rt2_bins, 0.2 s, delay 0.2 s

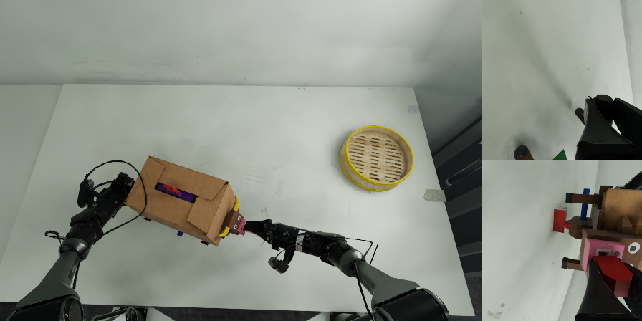R 243 -32 128, 29 90 -33, 4 33 94, 21. L 373 340 101, 74 -7 -66, 60 -38 71, 22. Camera 62 -21 943, 42 2 -91, 2 -100 -2

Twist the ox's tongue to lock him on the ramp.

0 128 128 131 128 128 128 255 128 129 126 128 128 128 255
